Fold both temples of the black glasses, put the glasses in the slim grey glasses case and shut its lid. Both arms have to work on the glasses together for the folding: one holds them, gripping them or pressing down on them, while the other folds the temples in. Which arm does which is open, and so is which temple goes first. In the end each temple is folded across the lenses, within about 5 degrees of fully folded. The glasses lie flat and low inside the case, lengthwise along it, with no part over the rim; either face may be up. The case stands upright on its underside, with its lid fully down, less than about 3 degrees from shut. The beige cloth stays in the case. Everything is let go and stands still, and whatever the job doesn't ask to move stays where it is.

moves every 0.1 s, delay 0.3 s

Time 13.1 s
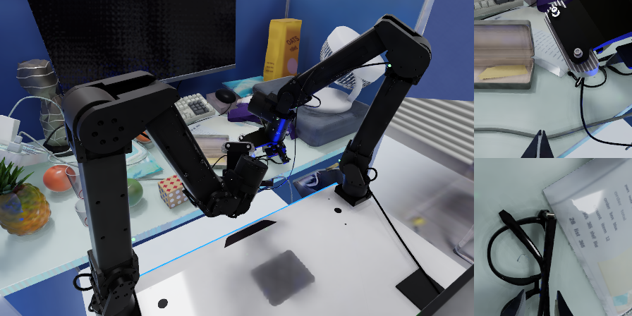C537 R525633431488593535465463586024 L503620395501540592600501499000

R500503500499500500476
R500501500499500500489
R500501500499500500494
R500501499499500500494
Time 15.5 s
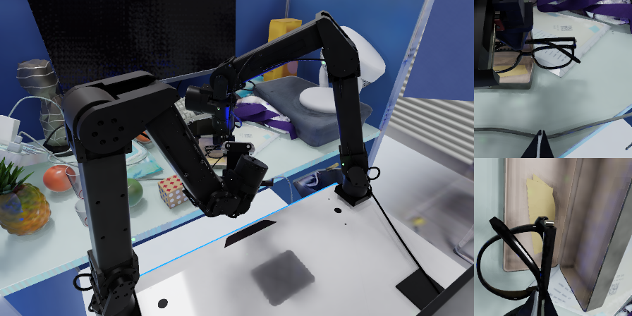C537 R488621424500594535495465593007 L503620395501540592600501499000

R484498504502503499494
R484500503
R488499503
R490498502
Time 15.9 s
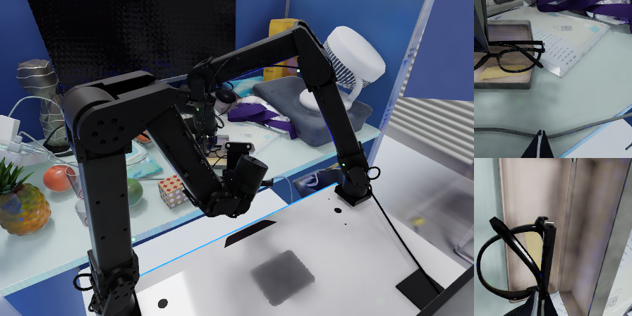C537 R479621424502593535501465593004 L503620395501540592600501499000

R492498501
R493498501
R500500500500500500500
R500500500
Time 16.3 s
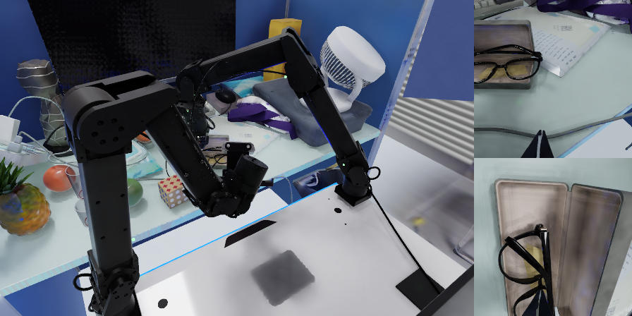C537 R475622425502593535501465594000 L503620395501540592600501499000

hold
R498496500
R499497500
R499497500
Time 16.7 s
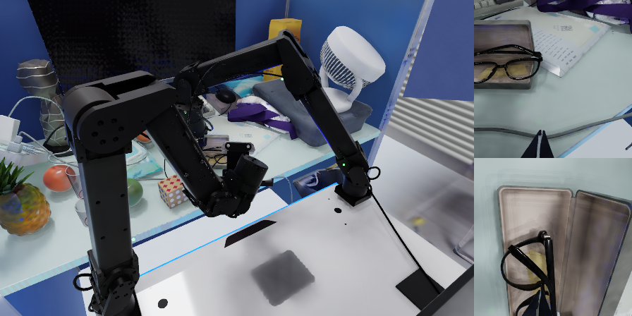C537 R474623425503594535501465594000 L503620395501540592600501499000

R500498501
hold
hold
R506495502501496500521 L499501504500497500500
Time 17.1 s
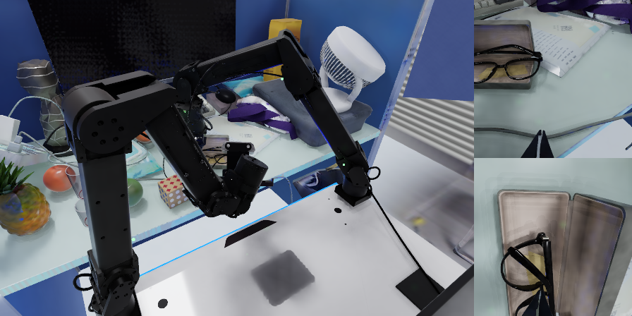C537 R474623425502594535501465594000 L503620395501540592600501499000

R511492504502491500521 L499501509500493500500
R509496506502490501515 L499503512500490501500
R505503509503492502500 L498504511499490501500
R501510508502496501500 L497504511499490501500
R499511507 L496504511500489500500
R497509505 L496504511500489501500
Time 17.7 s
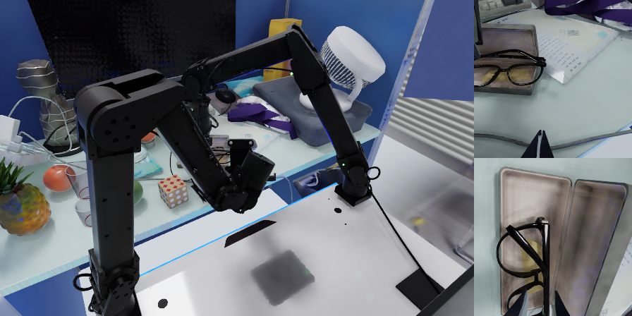C537 R478622426499593536492464593021 L503619399492540591600501509000

R499509504 L497504511499490501500
R499505502500499500479 L497503511499490501500
R500503502500499500479 L497504510499489501500
R500502501500499500492 L496504510500489501500
